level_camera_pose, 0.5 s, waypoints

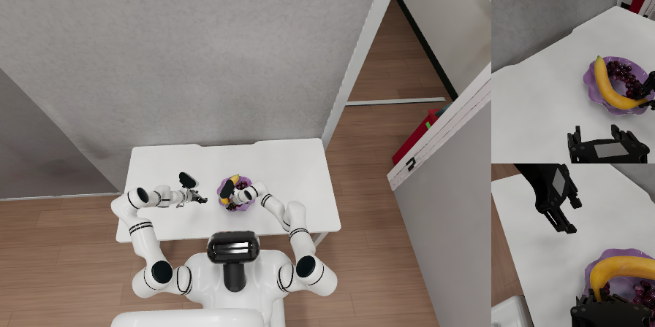R -103 1363 548, -38 90 19, 43 -1 90, 13. L -249 1319 572, 30 86 40, 79 0 -61, 58. Camera 1468, -1 87 50, 100 1 0
R474841387462590519543499590013 L438830393530586540579500439058

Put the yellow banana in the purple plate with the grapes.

R475844387462590519543499590000 L438830393530586540580501439060
